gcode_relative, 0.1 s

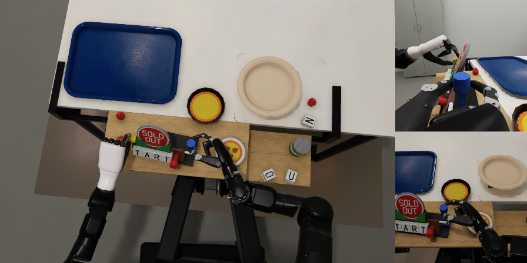R 430 99 121, 12 99 -3, 99 -12 -2, 25, tips 0 101 182, 1 141 180, -8 100 123, -30 101 120, -51 110 120. L 435 304 95, 76 -35 -54, 56 -7 83, 24, tips 12 108 184, 12 148 184, 14 106 127, 37 110 123, 59 116 121. Camera 226 54 1233, 22 2 -98, 9 -100 0

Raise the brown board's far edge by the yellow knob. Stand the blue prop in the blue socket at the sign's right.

T1 G91 G1 X-0.1 Y0.1 Z-0.9 A0.0 B0.0 C0.0 S9.7
T2 G91 G1 X0.0 Y0.0 Z0.0 A0.0 B0.0 C0.0 S7.0
